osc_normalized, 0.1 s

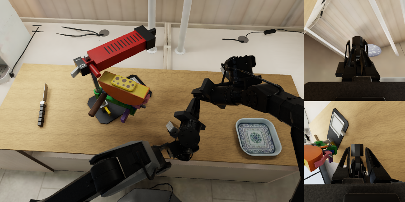R 432 -133 202, 43 53 -73, -16 -75 -64, 29. L 407 -125 201, 97 -25 7, 15 75 64, 8. Camera 40 -6 774, 53 4 -85, 7 -100 0

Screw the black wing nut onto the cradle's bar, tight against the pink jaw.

[0.000, 0.000, 0.000, 0.000, 0.004, 0.000, 0.71, 0.000, 0.000, 0.000, -0.008, -0.001, -0.003, 1.00]
